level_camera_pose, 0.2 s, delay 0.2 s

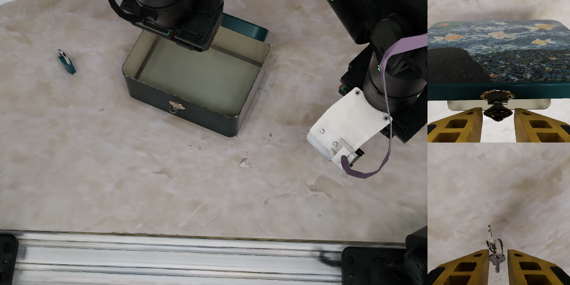R 202 606 280, 16 98 14, -67 1 74, 12. L -32 536 354, 12 96 27, 91 0 -42, 23. Camera 709, 0 93 37, 100 0 0
R551651320516598514433501574012 L492634339512596527591500458023

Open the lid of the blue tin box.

R550651320516598514432501574000 L491633338511596526591501458020
